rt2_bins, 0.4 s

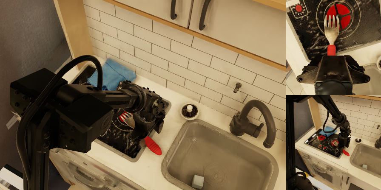R 305 -18 100, 3 0 -100, 96 -29 3, 46. Camera 29 -168 729, 48 29 -83, 51 -86 0

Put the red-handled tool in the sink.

0 128 128 116 128 127 128 253
